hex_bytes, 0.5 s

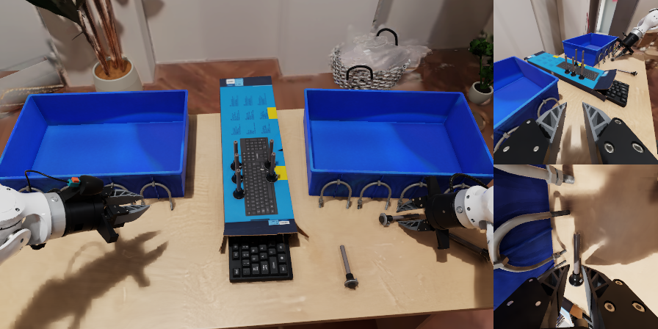R 344 771 465, -46 80 38, 11 48 -87, 23. L -206 645 418, 69 52 50, 59 0 -80, 22. Camera 796, 0 78 62, 100 0 0

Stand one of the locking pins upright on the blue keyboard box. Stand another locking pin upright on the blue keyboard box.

8138198438127FB818FFF800800800800800800BA2
